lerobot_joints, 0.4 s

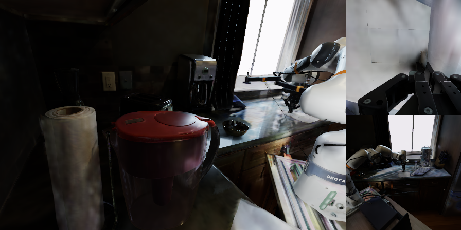R joints -108 56 18 -64 -16 117 37, 767 -89 14, 0 0 -100, 60 80 0, 9. Camera -600 336 403, 88 31 -37, 35 -94 4
{"j1.pos": -107.7, "j2.pos": 55.6, "j3.pos": 18.2, "j4.pos": -63.6, "j5.pos": -16.2, "j6.pos": 117.2, "j7.pos": 36.6, "grip.pos": 10}

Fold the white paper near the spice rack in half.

{"j1.pos": -107.8, "j2.pos": 55.2, "j3.pos": 18.3, "j4.pos": -63.5, "j5.pos": -16.1, "j6.pos": 116.7, "j7.pos": 36.8, "grip.pos": 0}
